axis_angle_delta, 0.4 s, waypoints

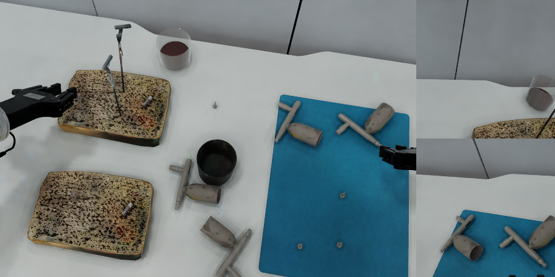R 461 -211 100, 47 42 -78, 34 -90 -28, 25. L 460 314 112, 75 -28 -60, -19 -96 22, 26. Camera 114 10 775, 42 8 -90, 19 -98 0

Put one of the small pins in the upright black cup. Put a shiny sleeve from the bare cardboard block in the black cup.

right position: -8.6 3.5 0.1; rotation: -0.79 0.55 -0.25 22.8; gripper: 2.4
left position: -9.6 -4.2 2.2; rotation: 0.16 0.99 -0.03 28.5
